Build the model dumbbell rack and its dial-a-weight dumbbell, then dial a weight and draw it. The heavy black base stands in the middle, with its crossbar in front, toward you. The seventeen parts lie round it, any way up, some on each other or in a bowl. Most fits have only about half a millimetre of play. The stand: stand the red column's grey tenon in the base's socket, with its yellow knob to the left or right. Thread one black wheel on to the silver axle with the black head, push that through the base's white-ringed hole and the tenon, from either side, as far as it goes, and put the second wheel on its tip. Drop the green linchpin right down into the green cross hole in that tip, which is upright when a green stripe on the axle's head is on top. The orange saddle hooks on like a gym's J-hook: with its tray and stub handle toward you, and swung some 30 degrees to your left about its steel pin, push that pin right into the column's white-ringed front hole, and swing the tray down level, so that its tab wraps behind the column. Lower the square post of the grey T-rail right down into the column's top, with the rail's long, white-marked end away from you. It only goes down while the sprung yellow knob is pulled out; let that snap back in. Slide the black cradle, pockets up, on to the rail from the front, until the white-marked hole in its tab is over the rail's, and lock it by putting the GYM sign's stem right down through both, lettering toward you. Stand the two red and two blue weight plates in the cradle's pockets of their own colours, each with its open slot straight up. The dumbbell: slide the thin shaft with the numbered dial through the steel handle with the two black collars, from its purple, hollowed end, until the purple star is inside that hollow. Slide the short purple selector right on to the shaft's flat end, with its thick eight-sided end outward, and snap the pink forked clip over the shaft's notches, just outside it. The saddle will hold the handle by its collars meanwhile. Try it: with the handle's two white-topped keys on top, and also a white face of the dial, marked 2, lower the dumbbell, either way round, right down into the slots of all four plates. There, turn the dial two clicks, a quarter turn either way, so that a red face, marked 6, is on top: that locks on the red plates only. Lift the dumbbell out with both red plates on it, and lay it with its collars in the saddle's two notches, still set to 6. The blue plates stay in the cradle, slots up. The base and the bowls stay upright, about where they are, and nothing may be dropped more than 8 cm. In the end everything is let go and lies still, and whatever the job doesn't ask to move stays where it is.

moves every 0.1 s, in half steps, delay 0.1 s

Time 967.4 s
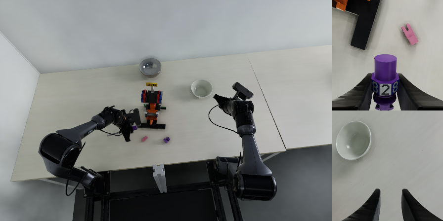C562 R568695361505584554581528449024 L449731344515598510522507403028

R565482480515500474500 L512528461497524503490
R573478472516500472500 L511538452495528504490
R553484482512500478500 L508528467494520502490
R549486478509500475500 L504536464493520505490
R551486471510502472500 L504542457492522506490
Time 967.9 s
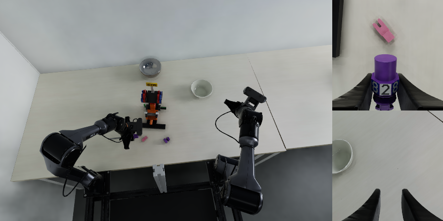C562 R581691356519577560584519449024 L451736336513599505505505400028

R556484464509502470500 L502548452490524506490
R540488477508500477500 L501536465492518506490
R528496478505500481500 L501526482494508502490
R519504477504500483500 L502518495
R517506473504502483500 L501518497
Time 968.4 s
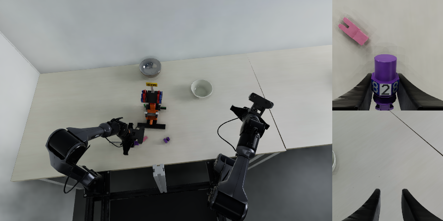C562 R589689349531571563585509448024 L451743330510599500493500400028

R517506478502500484500 L500516496
R515504483503500486500 L500514496
R513502488504500488500 L500512496
R509502490503500490500 L500510496
R510502492503500492500 L500510496
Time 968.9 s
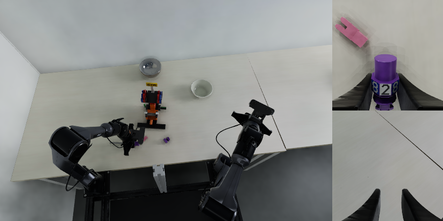C562 R591689343539567563584502446024 L451746330510599500493500400028

R507500497503500492500 L500512496
R503500503 L500516496
R500500506 L500512496
R500500506 L500508496
R501500508 L500504496
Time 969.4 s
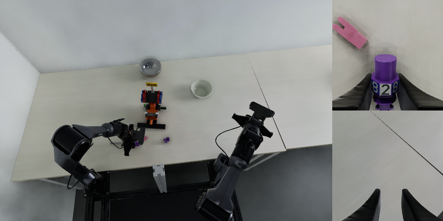C562 R592689341542566563584499445023 L451748330510599500493500400028

R501500508 L500504496
R500500506 L500504494
R500500504 L498504496
L499502498
hold
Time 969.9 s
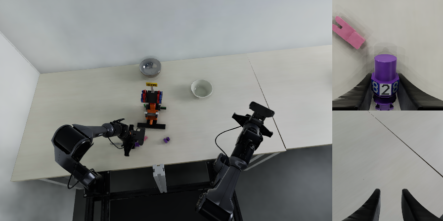C562 R592689342542564564584499446023 L451748329510599499493500400028

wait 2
R488506529497486499500 L500500500500500500514
R475508556498472496500 L500500500500500500510
R476508557498472494500 L500500500500500500508
R469508562499468492500
R460510566499466492500
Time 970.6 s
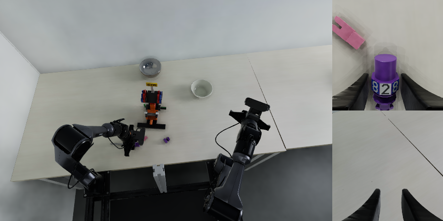C562 R588690351533564569591497459023 L451748329510599499493499400037

R463508558499470492500
R458508556499470492500 L497488499
R452508557501468491500 L497478499
R454506551501470491500 L497474499
R448508552503470490517 L496468500
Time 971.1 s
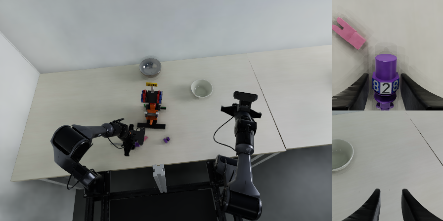C562 R580692362521563575597494478023 L451747329511599499493500400037

R441512550501468491517 L496464502
R442512548501470493509 L495466504
R438516543501470493500 L495466504
R433516543501468493500 L495464504
R432516539501468493500 L495464504
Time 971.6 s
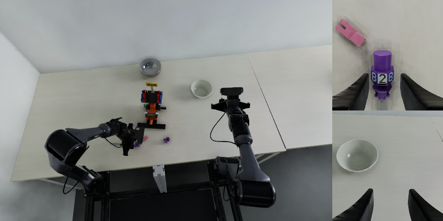C562 R566695372505562578599488502039 L451741329511599499493499400037

R428518534501468493500 L507454521503494490500
R422518530502468495500 L517446536505488481500
R421516528505470496500 L527440545507486475500
R421518524505470496500 L529436544508486471500
R419520518505470496500 L526434541507486469500
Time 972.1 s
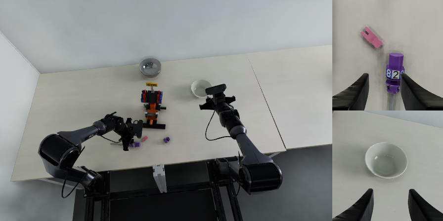C562 R552700378491562578596485523039 L453734334520598502499503400037

R417522515502468495500 L523434540507488469500
R415524509502468495500 L520436539507488469500
R415526504502468495500 L520436539507488469500
R415522503505468496500 L518436538507488469500
R442514502503478497500 L513452527505492476500
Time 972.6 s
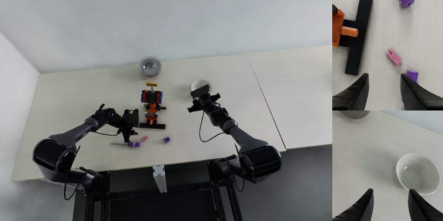C562 R532706380475561575587481545039 L458722343541591510512506401037

R442516496504478498500 L511452526505494476500
R432520491502476499500 L507450527505492474500
R417524489502472499500 L509442533508492471500
R442518489502480499500 L508452525506494478500
R442516485502480499500 L504454526508492477500
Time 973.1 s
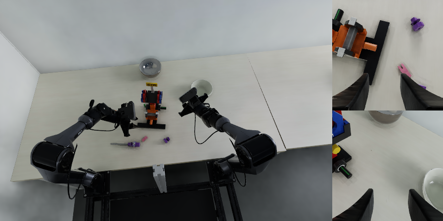C562 R520710378464561571579479558039 L458716349552584516519507402037

R434518482504476498500 L501454530507490475500
R423526475503472497500 L499450535508488471500
R445518482503480497500 L502458525506492478500
R446518479504480498500 L498462527506492478500
R439520473502478499500 L494466528507490475500
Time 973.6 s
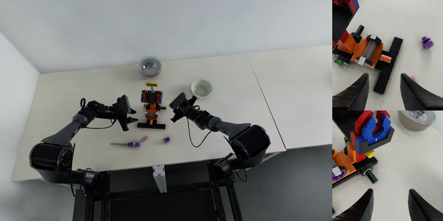C562 R507714374453560565568477570039 L458710355562575524528507404037

R428526467502474499500 L490466532508488471500
R448520474502480499500 L492476523504492477500
R448518469504478498500 L499486507501496487500
R442518463504476500500 L503492497497500493500
R433524454504472498500 L506496493498502494500
